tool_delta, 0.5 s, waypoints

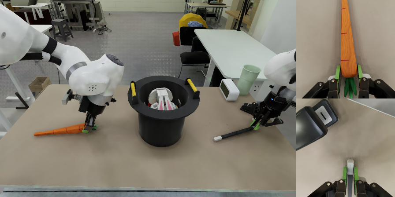R 480 537 492, -25 97 -8, 32 0 -95, 11. L -261 543 481, -45 89 -7, -15 0 99, 30. Camera 562, 1 62 78, 100 -1 0

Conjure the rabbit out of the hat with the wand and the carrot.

R489501463500500500489 L513500474500500500470
